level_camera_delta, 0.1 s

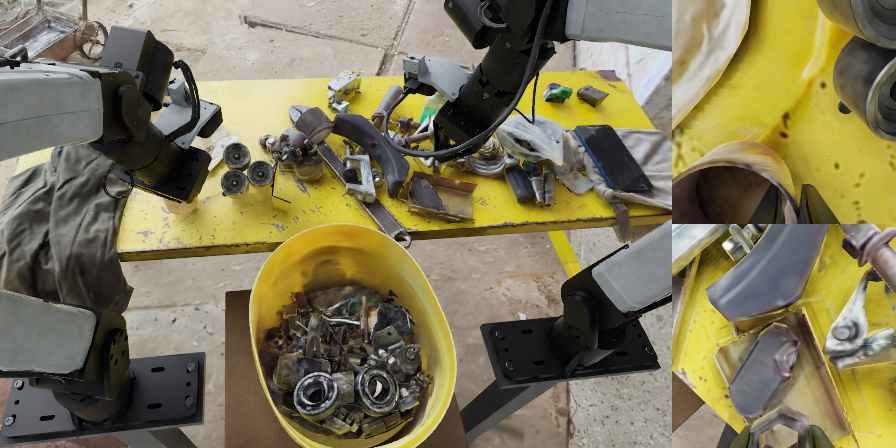R 179 459 454, -19 97 12, 58 1 82, 19. L -166 509 409, 16 92 36, 93 -2 -36, 8. Camera 567, 5 82 57, 100 -6 0

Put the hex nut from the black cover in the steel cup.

R500500500500500500481 L505513495497503497492
